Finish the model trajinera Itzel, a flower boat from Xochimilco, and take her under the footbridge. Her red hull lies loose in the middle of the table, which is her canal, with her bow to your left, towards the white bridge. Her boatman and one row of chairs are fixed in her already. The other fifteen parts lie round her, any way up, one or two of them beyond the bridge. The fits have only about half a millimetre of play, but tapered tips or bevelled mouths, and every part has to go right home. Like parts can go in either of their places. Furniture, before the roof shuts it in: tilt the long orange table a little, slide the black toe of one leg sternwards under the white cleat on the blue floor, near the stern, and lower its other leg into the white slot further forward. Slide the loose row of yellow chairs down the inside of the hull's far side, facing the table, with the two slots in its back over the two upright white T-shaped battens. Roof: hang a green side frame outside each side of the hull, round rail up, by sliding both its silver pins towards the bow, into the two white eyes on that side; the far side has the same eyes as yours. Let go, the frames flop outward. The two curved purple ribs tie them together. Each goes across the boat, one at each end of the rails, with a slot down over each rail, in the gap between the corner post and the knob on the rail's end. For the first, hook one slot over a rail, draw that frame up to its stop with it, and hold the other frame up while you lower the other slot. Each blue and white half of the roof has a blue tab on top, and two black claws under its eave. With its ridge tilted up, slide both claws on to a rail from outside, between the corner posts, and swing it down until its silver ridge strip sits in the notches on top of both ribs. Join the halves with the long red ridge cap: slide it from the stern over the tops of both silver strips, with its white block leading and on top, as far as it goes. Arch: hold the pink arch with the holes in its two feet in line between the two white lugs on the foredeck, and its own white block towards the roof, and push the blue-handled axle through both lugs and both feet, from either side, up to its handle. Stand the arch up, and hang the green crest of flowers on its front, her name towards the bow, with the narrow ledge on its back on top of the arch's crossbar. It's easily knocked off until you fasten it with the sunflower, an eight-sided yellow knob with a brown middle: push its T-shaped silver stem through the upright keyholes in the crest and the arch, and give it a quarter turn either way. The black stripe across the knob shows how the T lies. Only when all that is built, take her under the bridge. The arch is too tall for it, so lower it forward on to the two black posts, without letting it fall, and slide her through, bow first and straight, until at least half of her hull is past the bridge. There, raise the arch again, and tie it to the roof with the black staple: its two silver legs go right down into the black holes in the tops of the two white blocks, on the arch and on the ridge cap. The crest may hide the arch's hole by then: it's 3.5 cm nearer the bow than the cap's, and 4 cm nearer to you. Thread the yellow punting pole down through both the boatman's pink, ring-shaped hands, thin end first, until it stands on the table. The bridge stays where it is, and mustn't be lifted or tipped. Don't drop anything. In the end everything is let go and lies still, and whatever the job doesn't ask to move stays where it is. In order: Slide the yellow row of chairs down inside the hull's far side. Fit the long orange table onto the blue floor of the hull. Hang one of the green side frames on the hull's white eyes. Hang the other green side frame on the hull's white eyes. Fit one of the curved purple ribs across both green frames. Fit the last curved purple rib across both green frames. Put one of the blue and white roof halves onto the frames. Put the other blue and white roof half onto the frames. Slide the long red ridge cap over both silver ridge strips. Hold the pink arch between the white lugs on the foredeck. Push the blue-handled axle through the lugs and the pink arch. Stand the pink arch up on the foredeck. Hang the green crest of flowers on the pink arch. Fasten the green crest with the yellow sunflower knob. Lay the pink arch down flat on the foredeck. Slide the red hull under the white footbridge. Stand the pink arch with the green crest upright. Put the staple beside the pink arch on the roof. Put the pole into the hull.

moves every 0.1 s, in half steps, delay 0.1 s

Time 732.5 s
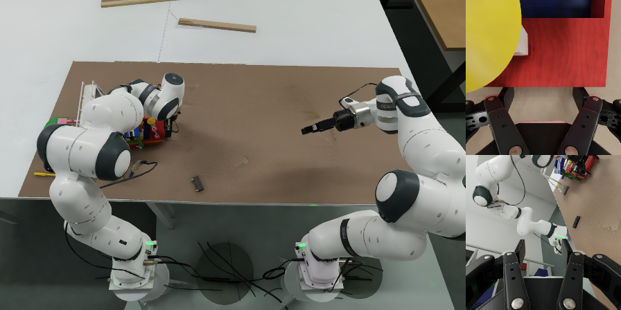C563 R567713381404518478507590543052e611648293 L427780422473596496487500599074e413654327

L414492483
L414492483
L415492481
L417494482500502497500
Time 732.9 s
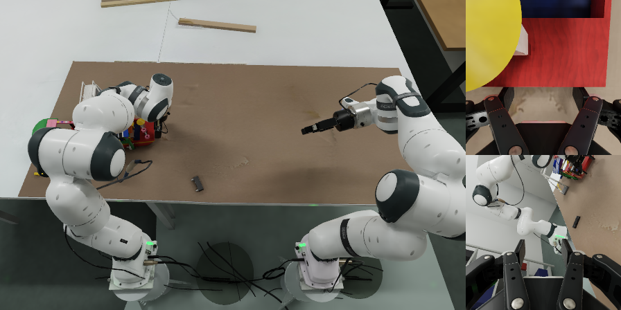C563 R567713381404518478507590543052e611648293 L416780421473596496486500599074e410653325

L418494484
L423494485
L440494487
L447494488
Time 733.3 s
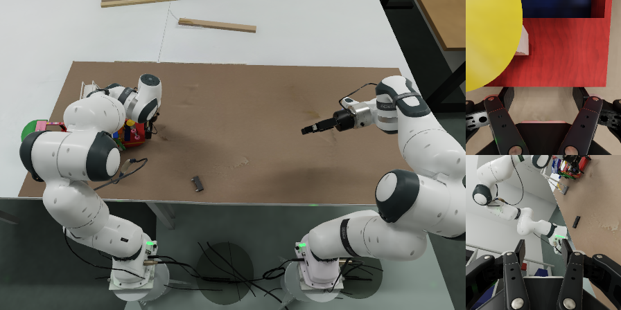C563 R567713381404518478507590543052e611648293 L406780420473596495485501599074e408652323

L454494489
L463494491
L463494491
L463494491
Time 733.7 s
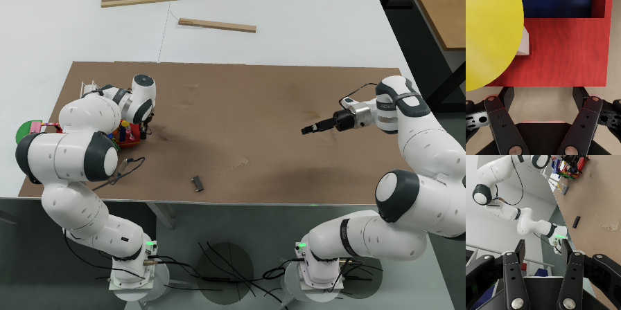C563 R567713381404518478507590543052e611648293 L401780419473596495485501599074e406652322

L463494491
L463494491
L463494491
L464494492
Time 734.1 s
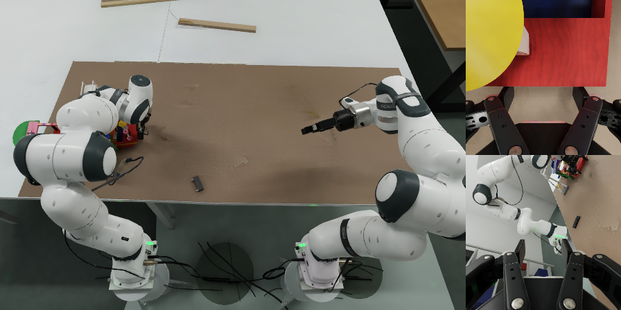C563 R567713381404518478507590543052e611648293 L398780419473596495485501599074e406651322

L468496493
L474496493
L478496494
L481496494
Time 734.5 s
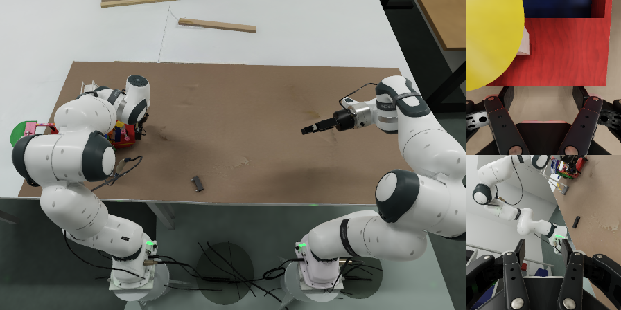C563 R567713381404518478507590543052e611648293 L396780418473596495485501599074e405651322

L481496494
L481496494
L483496495
L489496498
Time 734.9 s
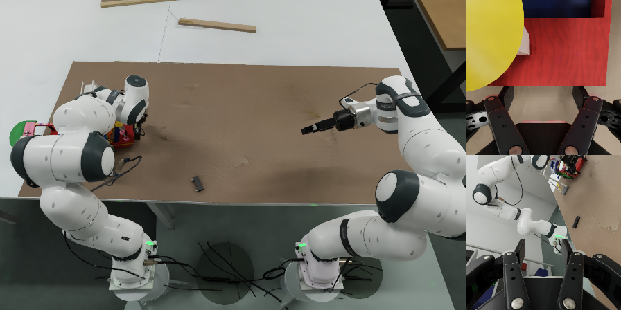C563 R567713381404518478507590543052e611648293 L395780418474596496486501599074e405651321

L496496499
hold
L506498502
L506498502
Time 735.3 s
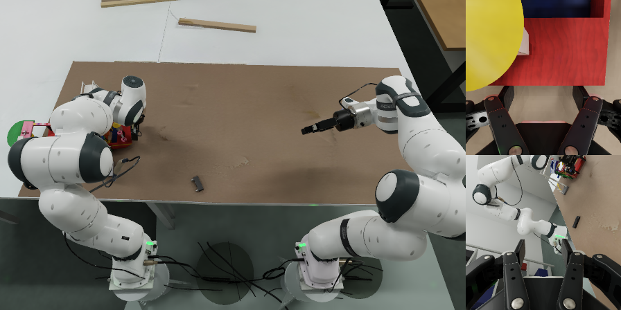C563 R567713381404518478507590543052e611648293 L393780417474596496487501599074e404651320

L506498502
L506498502
L506498502
L506498502
L506498502
L506500502
L504502501
L504502501
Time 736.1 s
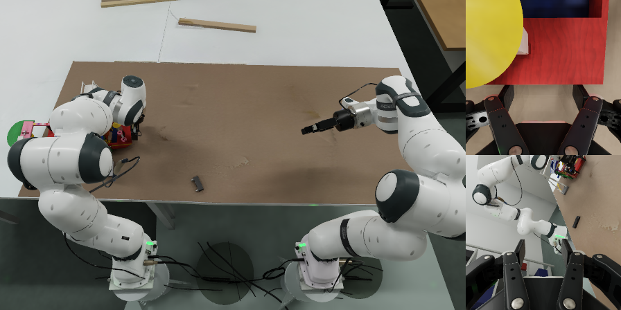C563 R567713381404518478507590543052e611648293 L393779417474596496487500599074e404651320

L504502501
L504502501
L504502501
L504504501
L503504500
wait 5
L510488501
L521474503
L529456504
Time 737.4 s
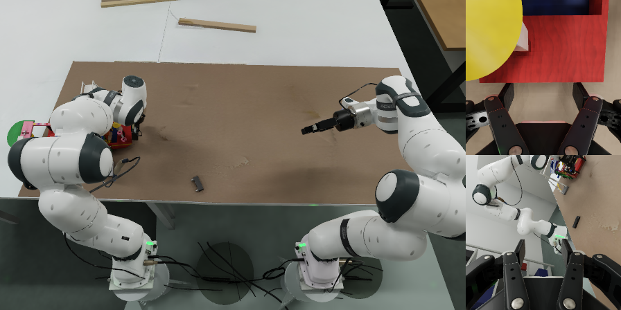C563 R567713381404518478507590543052e611648293 L394779418474596496488501599074e404651320

L531446504
L524420500501496496500
L515400495501496493500
L501370490502496489500
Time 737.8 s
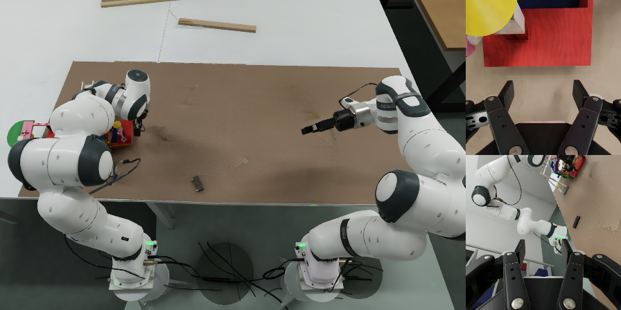C563 R567713381404518478507590543052e611648293 L397772419473596496488501599074e404650317

L492350488502498486500
L485338487502502483494
L478336486503502481494
L464342484502502480488
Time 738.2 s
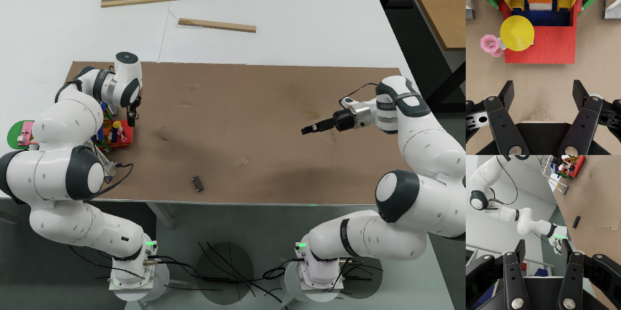C563 R567713381404518478507590543052e611648293 L397751419477597496486501599071e402648308

L455348484502502480493
L430366483503504479488
L411382483503504479493
L401422482502504480488
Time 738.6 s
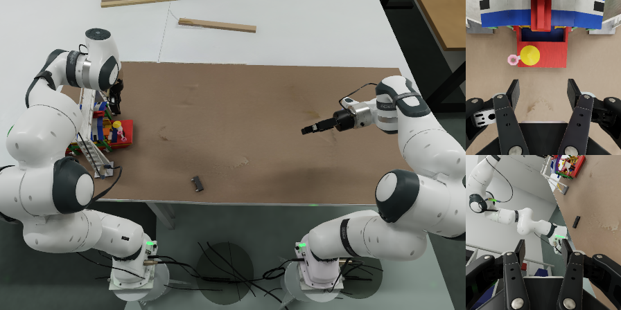C563 R567713381404518478507590543052e611648293 L389728417484599497486501599059e398647300

L401454482500504482493
L408476483500504484494
L437490490501504487500
L439494491502504489494
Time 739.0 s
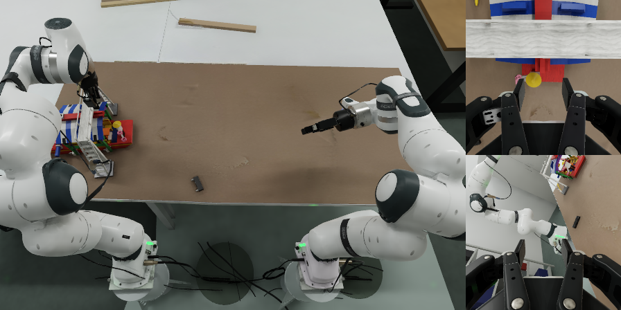C563 R567713381404518478507590543052e611648293 L373720415490599498486501599049e396647297

L431496490502504489494
L417496488502504486494
L433498491502504489500
L429500493502504489500
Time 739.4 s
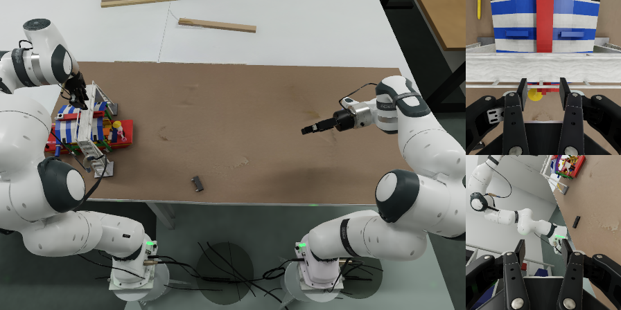C563 R567713381404518478507590543052e611648293 L362720413494600498486501599043e394647297

L435504496501504490500
L435506498501504490500
L446506500501502490500
L462516504501502493500
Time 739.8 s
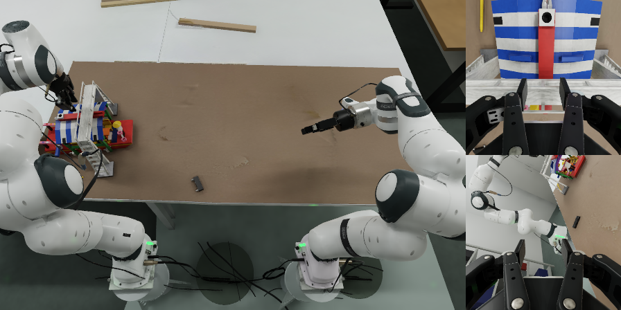C563 R567713381404518478507590543052e611648293 L352720411497600498486501599043e393647298

L476522506501504493500
L485528505502504494500
L486528507502504494500
L488524508504502496500
